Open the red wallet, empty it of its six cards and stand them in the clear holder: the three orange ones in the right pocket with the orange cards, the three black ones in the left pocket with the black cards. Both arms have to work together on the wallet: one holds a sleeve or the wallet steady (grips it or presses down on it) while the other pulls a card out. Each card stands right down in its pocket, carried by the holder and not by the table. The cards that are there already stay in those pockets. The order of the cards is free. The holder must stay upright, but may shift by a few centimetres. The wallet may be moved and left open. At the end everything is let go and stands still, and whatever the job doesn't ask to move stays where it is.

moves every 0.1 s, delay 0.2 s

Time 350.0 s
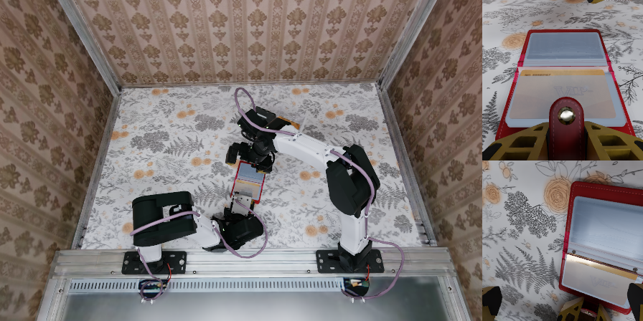C560 R494717368465593505593536489093 L494735347520541589597503477021

R521513484493510470500 L503499498
R524515485493508475500 L503499498
R527518486494507481500 L503499498
R528518488495505486500 L503499498
R525518491496504488500 L503499498
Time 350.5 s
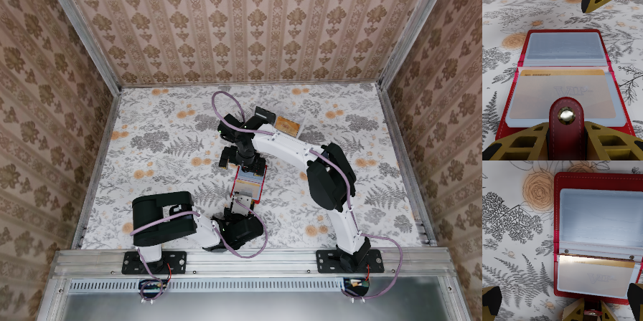C560 R492720366486599504597514481093 L494735347520541589597503477021

R524522490496503489500 L503499498
R522523491496502490500 L503499498
R520521491496502491500 L503499498
R518519493497502492500 L503499498
R517520494497502492500 L503499498
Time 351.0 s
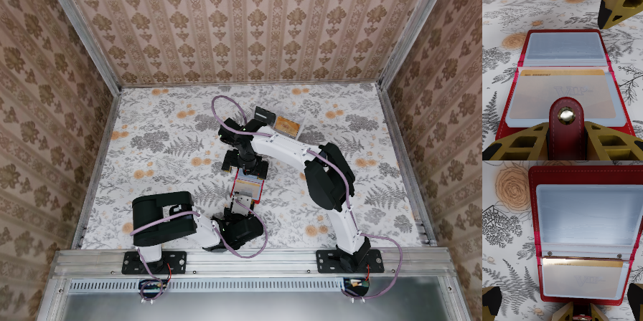C560 R494724365491600502597509478093 L494735347520541589597503477021

R517520493497501492500 L503499498
R517521493497501492500 L503499498
R518522493497501492500 L503499498
R518522492497501491500 L503499498
R517519492497501491500 L503499498
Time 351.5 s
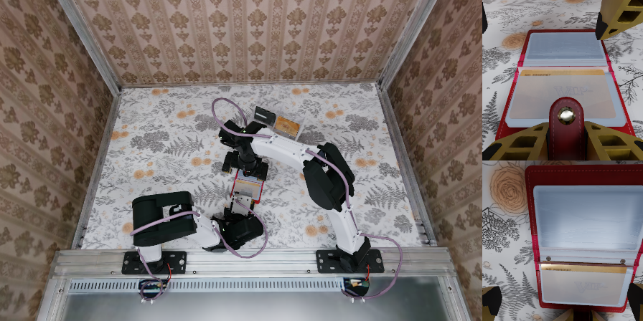C560 R494726365491600502597510478093 L494735347520541589597503477021

R517516493497501492500 L503499498
R517514492496501492500 L503499498
R518514492496501492500 L503499498
R518514491496501492500 L503499498
R518513491496501492500 L503499498
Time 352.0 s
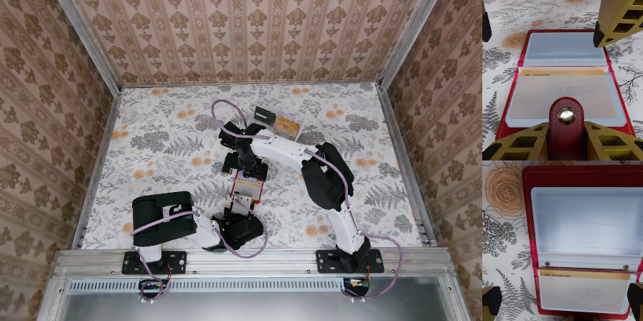C560 R494728365491600503597510478093 L494735347520541589597503477021

R518514491496501492500 L503499498
R518514491496501492500 L503499498
R518514491496501491500 L503499498
R518513491496501491500 L503499498
R518513491496501492500 L503499498
R518513492496501492500 L503499498
R518512492496501492500 L503499498
R518513491496501492500 L503499498
R500500500500500500500 L503499498
L503500498
L503499498
R504501497 L503499498
R506502495498500497500 L503499498
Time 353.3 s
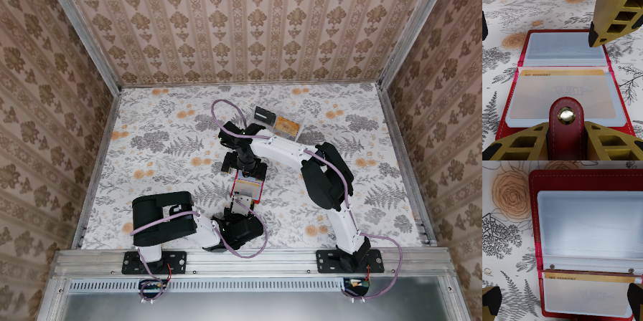C560 R493728366489599504597511478093 L494735347520541589597503477021

R506502495498500497500 L503499498
R508504494497500496500 L503499498
R511505493497501495500 L503499498
R514507492496501494500 L503499498
R517509490495501493500 L503499498
R519510489495501492500 L503499498
R521512488494501490500 L503499498
R522512487494501490500 L503499498
R524513487494501489500 L503499498
R525514486494501489500 L503499498
R525515487494502489500 L503499498
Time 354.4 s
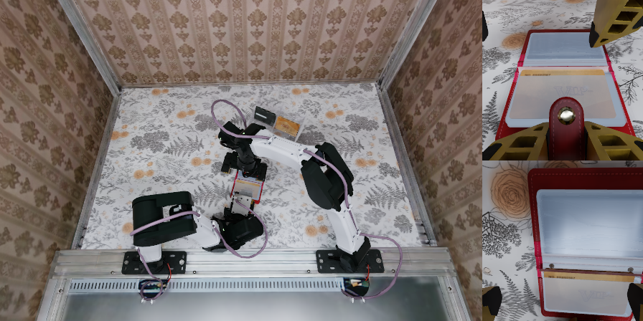C560 R493728365490599503597511478093 L494735347520541589597503477021

R524515487494502489500 L503499498
R523513489495501490500 L503499498
R522513489495501490500 L503499498
R521513490495501490500 L503499498
R521513490495501490500 L503499498
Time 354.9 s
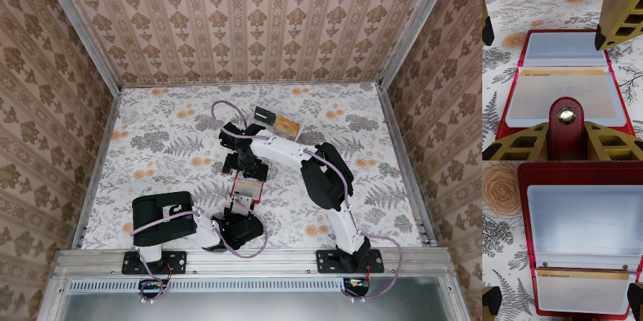C560 R494728364491600502597509478093 L494735347520541589597503477021

R521512490495501491500 L503499498
R520512490496501491500 L503499498
R520511491496501491500 L503499498
R520511491496501491500 L503499498
R520511491496501491500 L503499498
R520511491496501491500 L503499498
R520511491496501491500 L503499498
R518510491496501492500 L503499498
R513507494497501494500 L503499498
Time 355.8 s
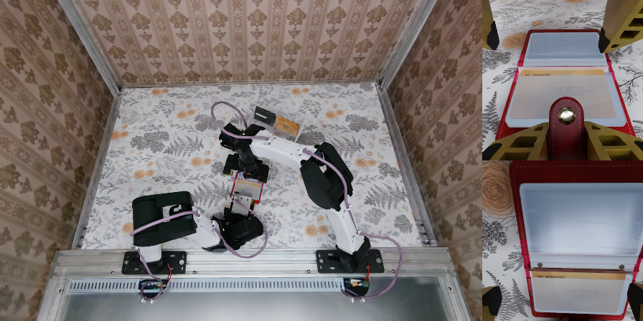C560 R496729364494600501597506478093 L494735347520541589597503477021

R508504497498501497500 L503499498
R505502499 L503499498
R504501500 L503499498
R504501500 L503499498
R504501500 L503499498
R504501500 L503499498
R504501500 L503499498
R504501500 L503499498
R503501499 L503499498
R503501499 L503499498
R503501499 L503499498
R503501500 L503499498
R503501500 L503499498
R502501500 L503499498
R502501499 L503499498
L503499498
L503499498
L503499498
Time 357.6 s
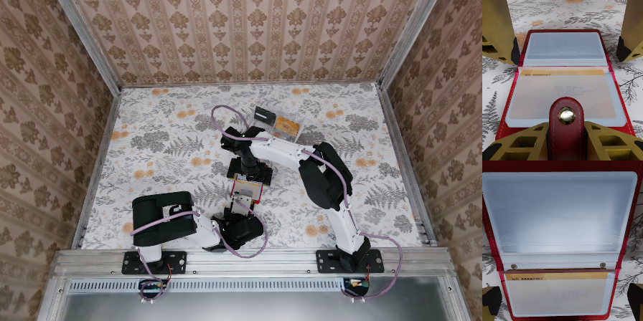C560 R499731361499600498597500478093 L494735347520541589597503477021

L503499498
R499502502501500500500 L503499498
R495507504502500501500 L503499498
R494509506503500502500 L503499498
R494509506502500503500 L503499498
R493506507503500503500 L503499498
R492502507503500503500 L503499498
R492501507503500503500 L503499498
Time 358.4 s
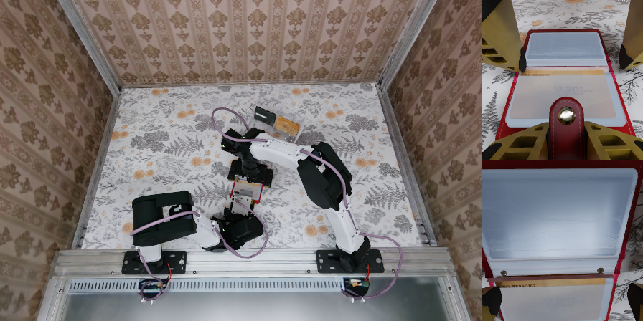C560 R500734361500600497597499477093 L494735347520541589597503477021

R493501507503500503500 L503499498
R493501507503500503500 L503499498
R493501506502500503500 L503499498
R494501506502500503500 L503499498
R494501506502500503500 L503499498
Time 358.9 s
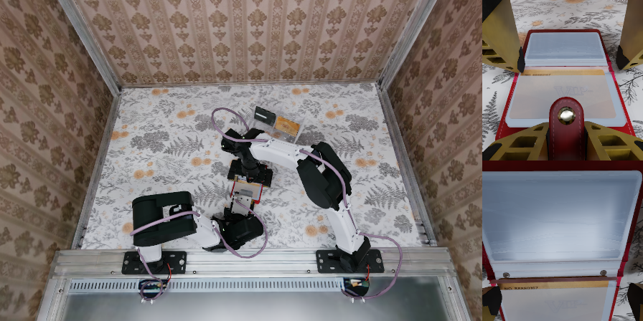C560 R499734361500600498597500477093 L494735347520541589597503477021

R493501505502500503500 L503499498
R493501505502500503500 L503499498
R493501505502500503500 L503499498
R494501505502500503500 L503499498
R493501505502500503500 L503499498
R494501505 L503499498
R495500504 L503499498
R495500504 L503499498
R495500503 L503499498
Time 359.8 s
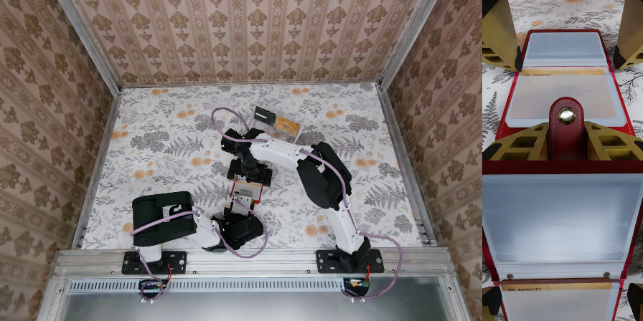C560 R499734362499600499597501477093 L494735347520541589597503477021

R495500503 L503499498
R495500504 L503499498
R495500504 L503499498
R495500503 L503499498
R495500503 L503499498
R495500504 L503499498
R496500504 L503499498
R495501504 L503499498
R495501503 L503499498
R495502503 L503499498
R495502503 L503499498
R496503503 L503499498
R496503503 L503499498
R496503503 L503499498
R496502503 L503499498
R496501503 L503499498
R496501503 L503499498
